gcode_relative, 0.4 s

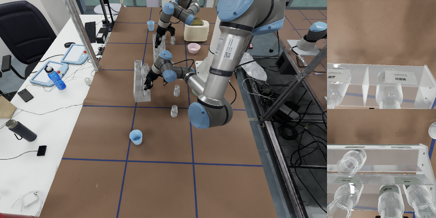R 468 -116 176, 34 2 -94, -8 100 -1, 37. L 531 264 89, 49 5 -87, -10 99 -1, 48. Camera 367 1110 1000, 2 -58 -82, -100 -3 -1

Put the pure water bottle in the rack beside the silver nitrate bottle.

T1 G91 G1 X0.0 Y0.1 Z-6.6 A0.0 B0.0 C0.0 S49.6
T2 G91 G1 X-0.1 Y-1.5 Z0.4 A-0.1 B-0.1 C-0.1 S0.0
